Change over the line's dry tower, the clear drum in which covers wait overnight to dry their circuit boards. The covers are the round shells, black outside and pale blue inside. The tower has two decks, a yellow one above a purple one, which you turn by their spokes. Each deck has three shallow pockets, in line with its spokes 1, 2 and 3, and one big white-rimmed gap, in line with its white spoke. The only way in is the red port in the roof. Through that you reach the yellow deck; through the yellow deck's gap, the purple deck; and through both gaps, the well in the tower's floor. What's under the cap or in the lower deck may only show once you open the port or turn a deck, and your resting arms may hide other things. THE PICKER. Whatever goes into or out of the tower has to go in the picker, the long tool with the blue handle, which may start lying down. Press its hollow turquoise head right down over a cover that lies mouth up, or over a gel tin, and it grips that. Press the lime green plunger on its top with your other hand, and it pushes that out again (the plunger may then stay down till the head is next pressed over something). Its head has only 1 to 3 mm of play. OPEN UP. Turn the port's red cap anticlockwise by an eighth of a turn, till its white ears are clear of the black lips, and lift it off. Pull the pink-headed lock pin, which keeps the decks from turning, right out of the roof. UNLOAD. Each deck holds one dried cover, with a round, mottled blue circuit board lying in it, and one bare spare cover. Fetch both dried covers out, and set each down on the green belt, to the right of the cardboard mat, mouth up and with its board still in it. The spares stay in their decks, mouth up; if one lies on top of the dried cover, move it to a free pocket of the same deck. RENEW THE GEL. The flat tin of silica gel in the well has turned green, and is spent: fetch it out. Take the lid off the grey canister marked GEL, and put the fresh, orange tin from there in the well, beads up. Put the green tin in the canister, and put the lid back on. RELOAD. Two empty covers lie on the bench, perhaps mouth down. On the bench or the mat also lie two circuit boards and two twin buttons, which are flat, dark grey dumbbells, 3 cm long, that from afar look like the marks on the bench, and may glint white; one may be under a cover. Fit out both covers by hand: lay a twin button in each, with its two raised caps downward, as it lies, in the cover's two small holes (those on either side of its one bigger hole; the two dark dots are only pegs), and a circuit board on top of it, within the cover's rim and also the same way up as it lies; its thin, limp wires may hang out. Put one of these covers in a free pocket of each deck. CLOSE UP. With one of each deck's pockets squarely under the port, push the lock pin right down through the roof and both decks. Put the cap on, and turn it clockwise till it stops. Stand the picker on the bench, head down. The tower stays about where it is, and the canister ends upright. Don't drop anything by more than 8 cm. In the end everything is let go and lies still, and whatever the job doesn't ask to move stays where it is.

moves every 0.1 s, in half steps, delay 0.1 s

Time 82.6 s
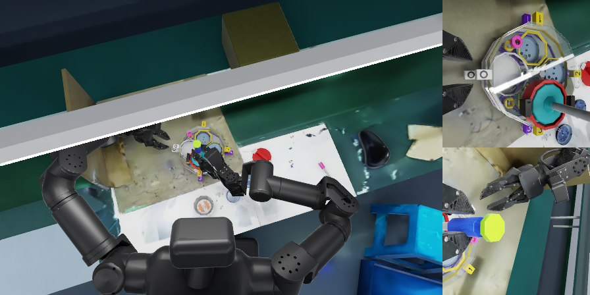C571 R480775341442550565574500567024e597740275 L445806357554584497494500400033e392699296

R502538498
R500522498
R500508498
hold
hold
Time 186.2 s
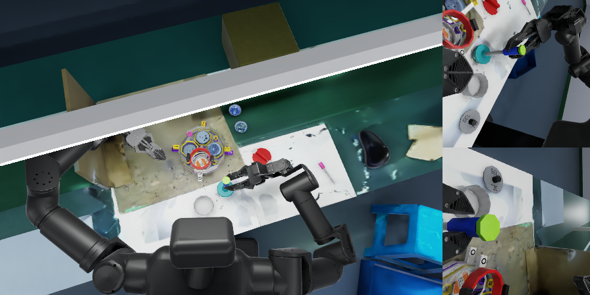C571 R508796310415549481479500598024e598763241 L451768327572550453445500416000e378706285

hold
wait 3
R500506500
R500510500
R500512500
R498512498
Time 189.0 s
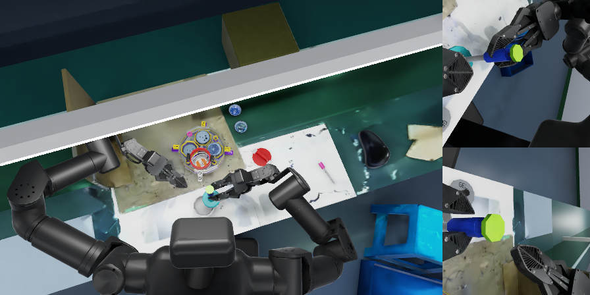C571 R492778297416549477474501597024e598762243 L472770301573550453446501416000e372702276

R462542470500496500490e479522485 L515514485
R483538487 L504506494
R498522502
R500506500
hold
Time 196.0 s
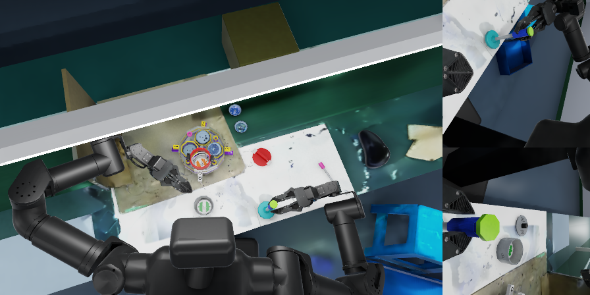C571 R553799287416548476472501596024e609750218 L476771297572550453445500416000e372702276

R500504502e525466515
R506502498500498498540
R502504496500498498540
R500502498500500500537
R500500500500500500519
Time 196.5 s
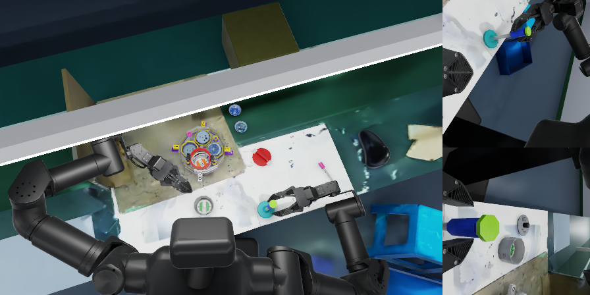C571 R553800287416548476472500596052e611747220 L476771297572550453445500416000e372702276

R500500500500500500507
hold
hold
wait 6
R514492503 L489508521502494504534
R529484508 L478518541502488508534
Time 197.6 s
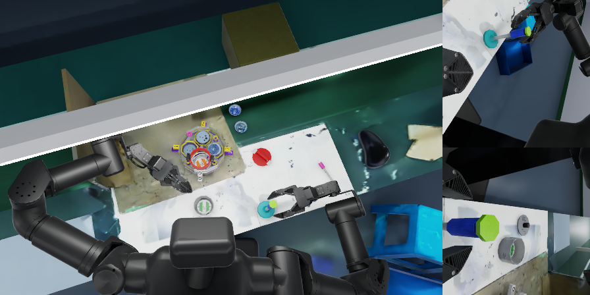C571 R553800287416548476472500596065e611747220 L476771297572550453445500416000e372702276

R547474515e523460521 L460532572505482516528
R557466521e529448526 L449542593507478522511
R553476515 L444552603509476524500
R537484510 L443558601509476522500
R516492505e513470513 L445566599507476522500
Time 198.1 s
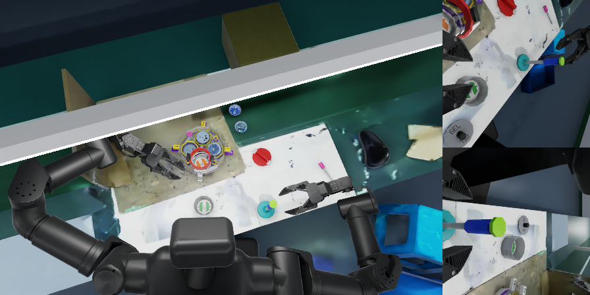C571 R564794290416548475472500596065e615740225 L464780318571563469462498407033e373701277

R506496504e515464515 L445574595505476522500
R504504496 L449582589505478520500
L449588585505480520500
L452594579505482520500
Re509476512 L454596579505482520500
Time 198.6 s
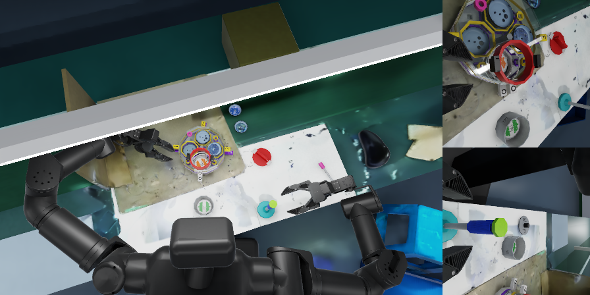C571 R566793291416548476472500596065e617735227 L451799342563577488483498402033e379704285

Re511472513 L468592566505484516500
R504502498 L479584555503486514500
L502574532500492508500
L521566515500496504500
L528554502
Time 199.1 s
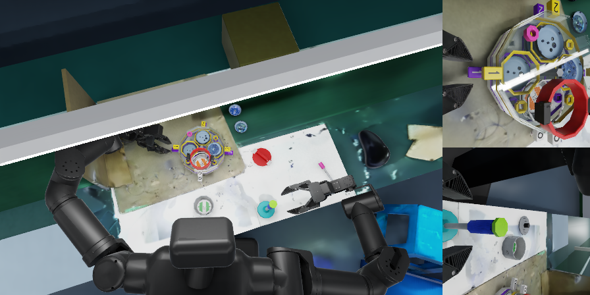C571 R566793291416548475472500596065e618733228 L444818356555584497495500400033e388712294

Re507478512 L530544496
Re507480510 L520524499
L510510497
L504500502
L506500500
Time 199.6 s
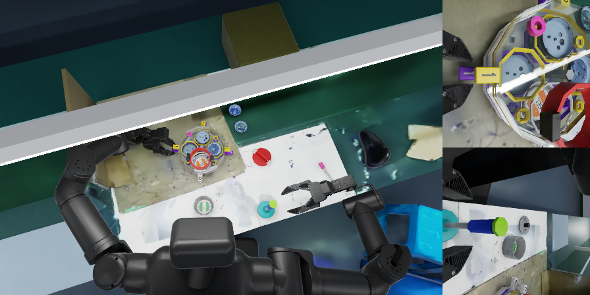C571 R566793291416548476472500596065e619730230 L448827357554584497495500400033e393718296

L506500500
L506500500
L504500500
L504500500
hold
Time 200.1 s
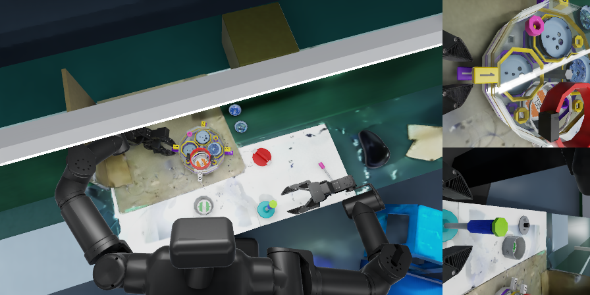C571 R566793291416548476472500596065e619730230 L449827357554584497495500400033e392718296

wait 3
L503498476500486500488
L503496452498470498488
L506494432496458498491
L514496427498452498500
L524498423496452498500
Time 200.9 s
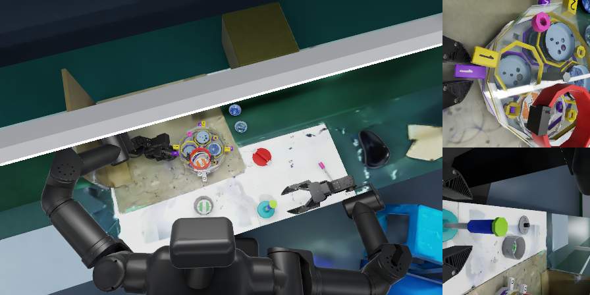C571 R566793291416548476472500596065e619730230 L450827349553584512521501402023e384713290

L532500426496452498500
L536500432496454498500
L541500436498456498500
L545500441498458498500
L547502443496458496500
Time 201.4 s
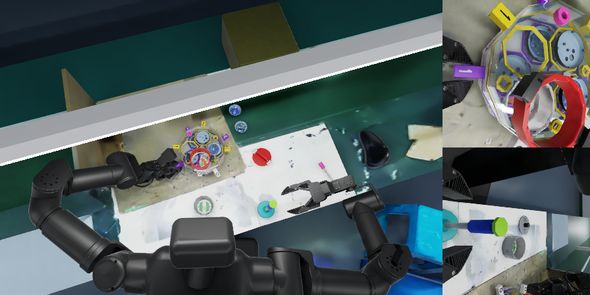C571 R566793291416548476472500596065e619730230 L456827335542584535562501422023e377714283

L551502449498456496500
L555502451498456498500
L563502452496454496500
L568502458496452496500
L574500464498452496500
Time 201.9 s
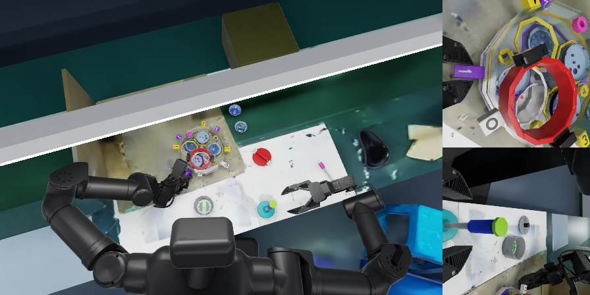C571 R566793291416548476472500596065e619730230 L467827327523584550590501457023e383724287

L578500468498450496500
L569500476498458496500
L555502485500466496500
L526502495500480498500
L508502498
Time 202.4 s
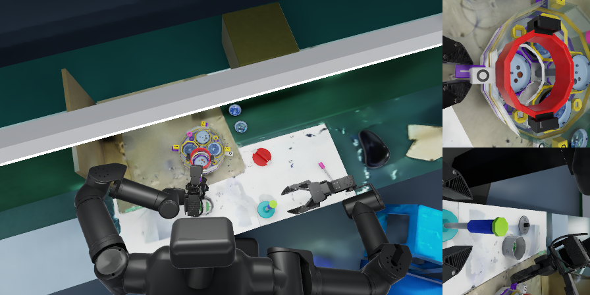C571 R566793291416548476472500596065e619730230 L481827322503584555600500494023e400740294

L496500502
L496500502
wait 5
L496498502500502502500
L492498502
L494500500
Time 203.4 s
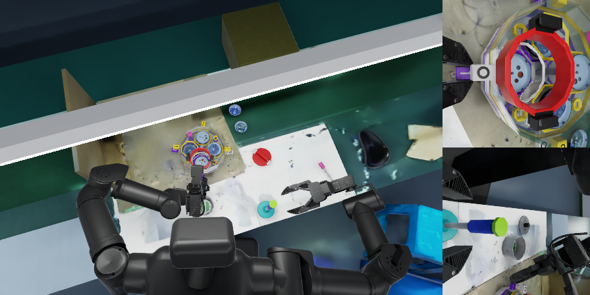C571 R566793291416548476472500596065e619730230 L481827322503584555600500495022e401741294

L498502498
hold
Le502492506
Le502492506
hold
hold
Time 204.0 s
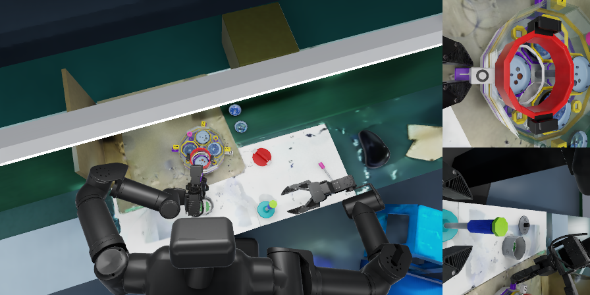C571 R566793291416548476472500596065e619730230 L480827322502584555600500495022e401740294

hold
L499478484500502500512
L498456470500502500512
L501422474502500498509
L503400482502498498500
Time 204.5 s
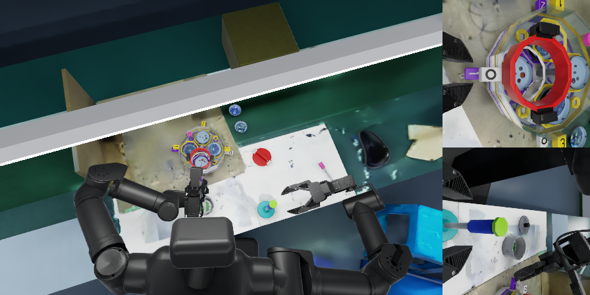C571 R566793291416548476472500596065e619730230 L480821318503584554600501494032e400738295

L507438512e505454520
L506488538502498498500e515464521
L500522542
L500534536
L497526518
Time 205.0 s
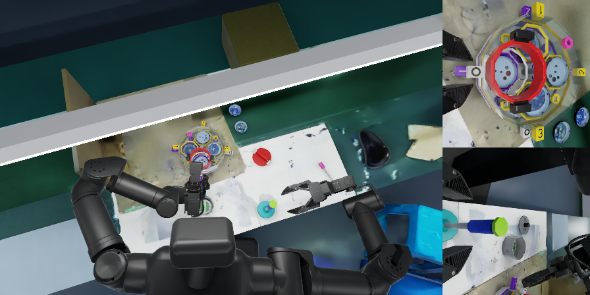C571 R566793291416548476472500596065e619730230 L481813322503583555600500495033e400731298

L496512504
hold
hold
L476500507500514502488
L453500513500528502488
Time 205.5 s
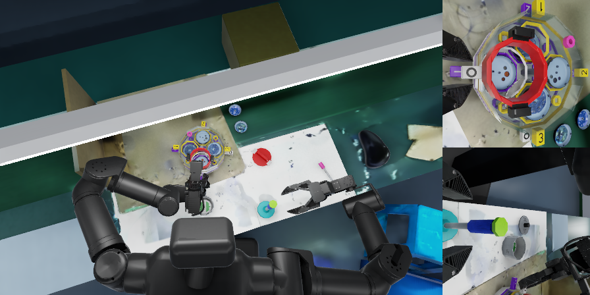C571 R566793291416548476472500596065e619730230 L481816323504584555600500493032e399730297

L431496522500540504491
L427496526502550504500
L428494536504548502500
L432494542502546502500
L439496547502544504500
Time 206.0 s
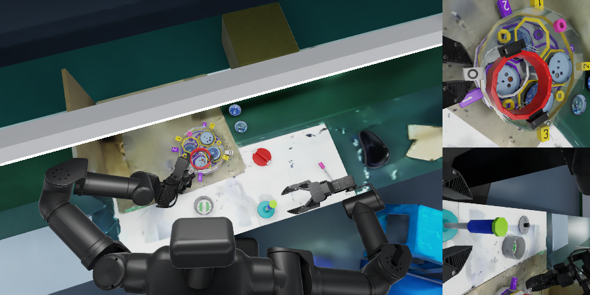C571 R566793291416548476472500596065e619730230 L468816326527584547587499451023e381715287

L441496551504542504500
L447496555504542502500
L449496557504542502500
L455496561504542502500
L459498560504542502500
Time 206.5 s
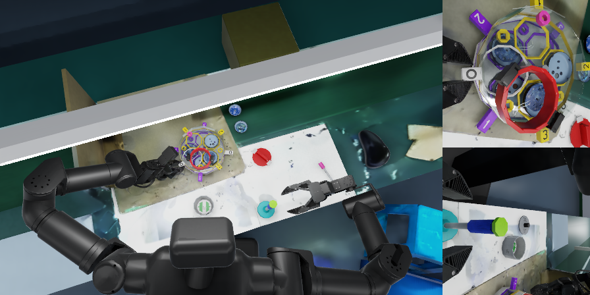C571 R566793291416548476472500596065e619730230 L458817335545584531558499419023e376707282

L465500564504544502500
L472500568504548502500
L478500571504550502500
L484500571502552502500
L489500561502546502500
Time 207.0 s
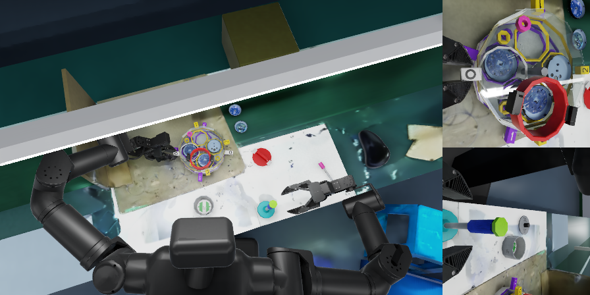C571 R566793291416548476472500596065e619730230 L452817349554584508516499401023e382706288

L493498552502536502500
L496498528502518500500
L497498512
hold
hold
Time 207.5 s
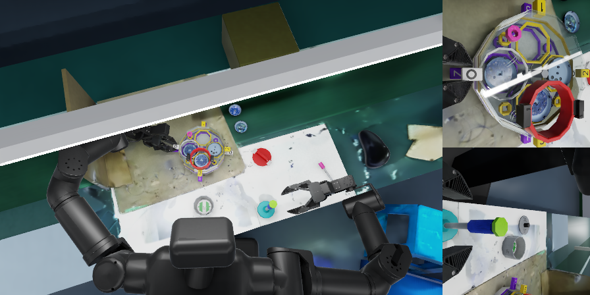C571 R566793291416548476472500596065e619730230 L451816357554584497495500400022e390710295

hold
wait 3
L488480501500502500512
L474460501500502500512
L471436482500504500520
L478422455500508500514
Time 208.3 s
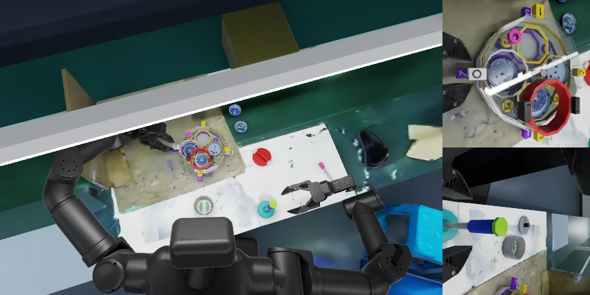C571 R566793291416548476472500596065e619730230 L448811356555584496493500400033e387707293

L496418424500512498509
L511422405500516498500
L518426393500518498500
L520428395500518498500
L522442389500520498500
